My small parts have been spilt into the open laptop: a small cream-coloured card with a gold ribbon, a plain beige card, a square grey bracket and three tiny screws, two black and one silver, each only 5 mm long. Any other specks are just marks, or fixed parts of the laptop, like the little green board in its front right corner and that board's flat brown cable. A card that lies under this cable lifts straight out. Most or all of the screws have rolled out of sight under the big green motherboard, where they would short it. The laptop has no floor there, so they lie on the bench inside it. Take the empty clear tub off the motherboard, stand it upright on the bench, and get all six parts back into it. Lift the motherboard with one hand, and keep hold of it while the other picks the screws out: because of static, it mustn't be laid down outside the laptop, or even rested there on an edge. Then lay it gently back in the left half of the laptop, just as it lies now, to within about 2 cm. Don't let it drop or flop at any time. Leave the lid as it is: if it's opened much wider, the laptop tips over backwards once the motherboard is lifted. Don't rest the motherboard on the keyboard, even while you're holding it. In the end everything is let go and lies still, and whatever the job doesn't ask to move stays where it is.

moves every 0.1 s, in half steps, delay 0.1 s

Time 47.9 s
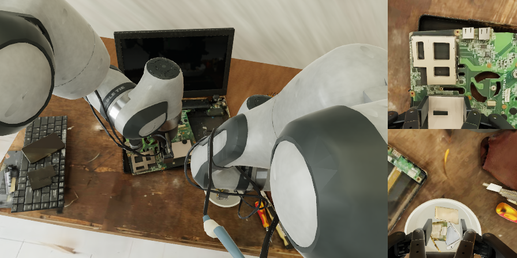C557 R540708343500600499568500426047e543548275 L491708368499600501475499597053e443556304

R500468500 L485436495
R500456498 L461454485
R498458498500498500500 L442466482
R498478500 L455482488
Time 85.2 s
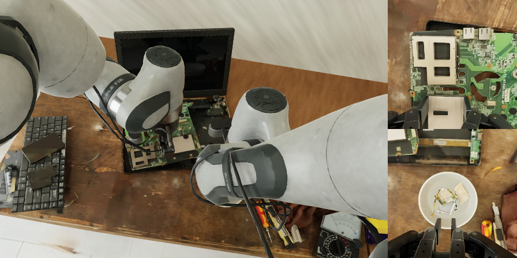C557 R536693336501600500599500513019e550543255 L492703368499600500475499597053e443554301

L496528503
L504522499
L502514502e515506505
L498510502e516502501
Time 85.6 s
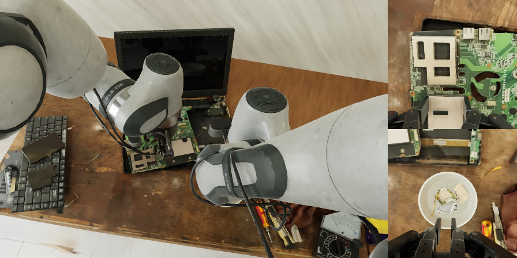C557 R536693336501600500599499513019e550543255 L491708368499600501475499597053e443556304

L500514500
L500510500
L498510502
L500510502
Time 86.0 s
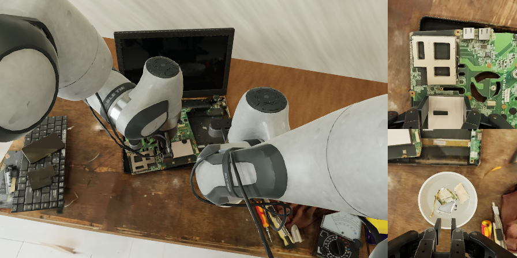C557 R536693336501600500599499513019e550543255 L491710368499600501475499597053e445557305

L502510500
L500506500
hold
hold
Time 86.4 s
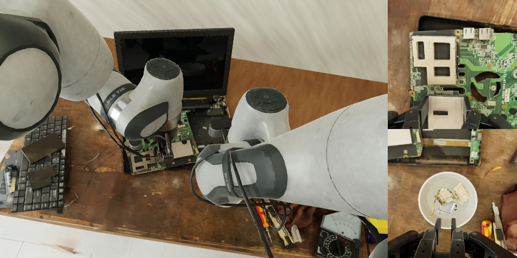C557 R536693336501600500599500513019e550543255 L491711368499600501475499597053e445558305

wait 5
L500504500500502500514
L500504500500502500513
L500502500500500500513
L500502500500500500507
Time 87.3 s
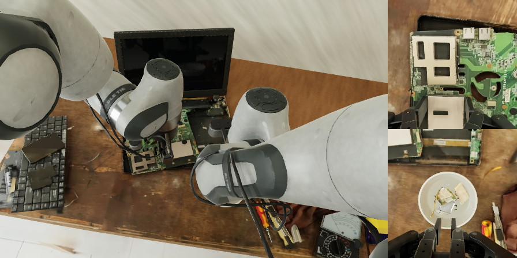C557 R536693336501600500599500513019e550543255 L491711368499600501475499597066e445557305

L500482500
L500466498
L499438496
L497422493
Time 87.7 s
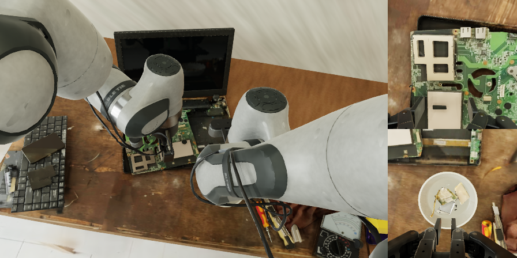C557 R536693336501600500599500513019e550543255 L492705369499600502475498597066e445555300

L497416493
L497418493
L499438492
L499454494
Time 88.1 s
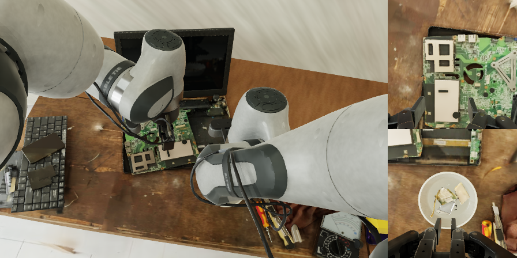C557 R536693336501600500599500513019e550543255 L491687368499600502475498597066e444549289

L499482496
L499496496
L499504496
hold
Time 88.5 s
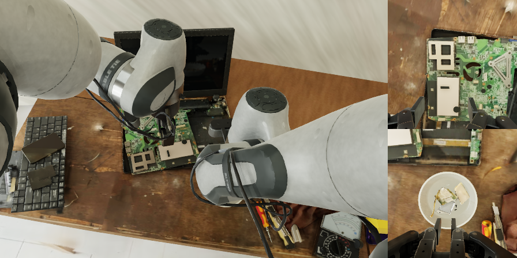C557 R536693336501600500599500513019e550543255 L491686368499600501475498597066e445548286

hold
hold
hold
hold
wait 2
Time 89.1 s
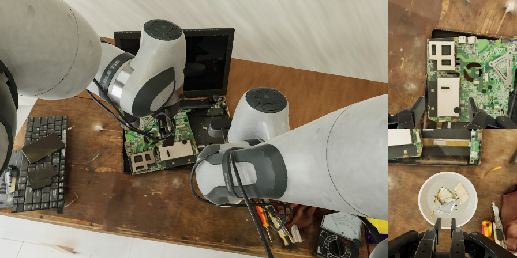C557 R536693336501600500599500513019e550543255 L491686368499600501475499597066e444548286

hold
hold
hold
hold
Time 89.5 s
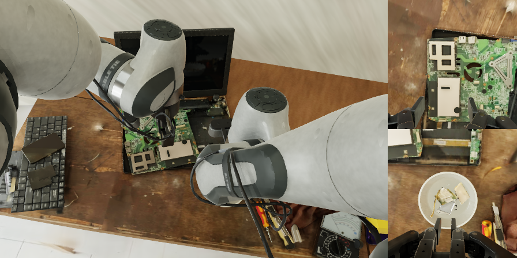C557 R536693336501600500599500513019e550543255 L491686368499600501475499597066e444548286

hold
hold
hold
hold
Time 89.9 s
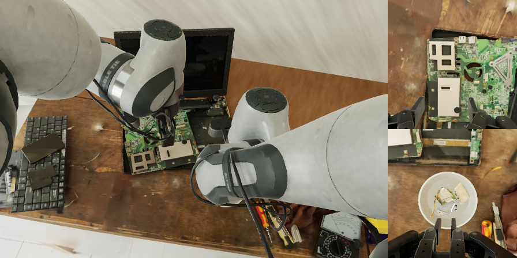C557 R536693336501600500599500513019e550543255 L491686368499600501475499597066e444548286

done
